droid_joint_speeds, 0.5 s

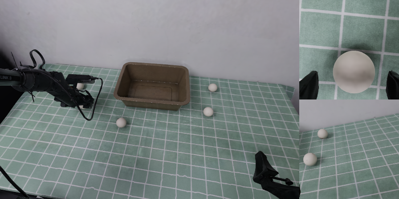R joints -7 2 2 1 16 7, 185 -320 166, 95 -11 -31, -15 -98 -12, 100. L joints 5 108 -55 -6 23 5, 378 324 33, 31 2 -95, 7 -100 0, 65. Camera 34 -11 558, 61 8 -78, 14 -99 0

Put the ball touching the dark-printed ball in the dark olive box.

[0.00, 0.00, 0.00, 0.00, 0.00, 0.00, 0.00, 0.00, 0.03, -0.01, 0.02, -0.01, -0.01, 0.48]
